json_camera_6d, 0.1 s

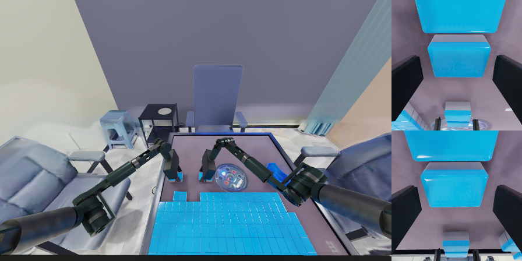R 39 279 835, -29 76 58, 0 60 -80, 64. L -105 279 835, 29 76 58, -1 -60 80, 64. Base. Camera 769, 0 -80 -61
{"right": {"position": [0.039, 0.279, 0.835], "rotation": [0.956, 0.236, 0.176, -0.002, 0.605, -0.796], "gripper": 0.064}, "left": {"position": [-0.105, 0.279, 0.835], "rotation": [-0.956, 0.238, 0.171, -0.007, -0.600, 0.800], "gripper": 0.064}, "base": [0.000, 0.000, 0.000]}

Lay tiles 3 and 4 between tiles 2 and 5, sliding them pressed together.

{"right": {"position": [0.036, 0.267, 0.824], "rotation": [0.954, 0.241, 0.178, -0.007, 0.609, -0.793], "gripper": 0.063}, "left": {"position": [-0.104, 0.264, 0.822], "rotation": [-0.953, 0.240, 0.186, -0.001, -0.613, 0.790], "gripper": 0.064}, "base": [0.000, 0.000, 0.000]}
